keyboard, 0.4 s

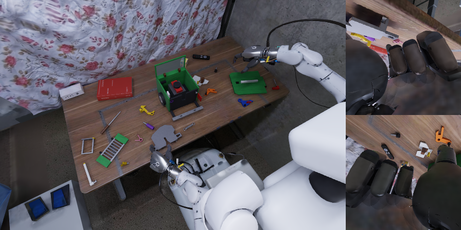R 396 723 762, -8 98 15, 45 17 -88, 63, tips -71 -126 234, -71 -203 233, -25 -142 141, -5 -144 132, 11 -151 128. L -71 921 329, -1 75 66, -100 2 -3, 80, tips -81 120 217, -85 215 220, -35 149 126, -22 154 116, -3 163 109. Camera 963, 0 86 51, 100 0 0

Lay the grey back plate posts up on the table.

R> x1 L> a3 f13 w9 z2
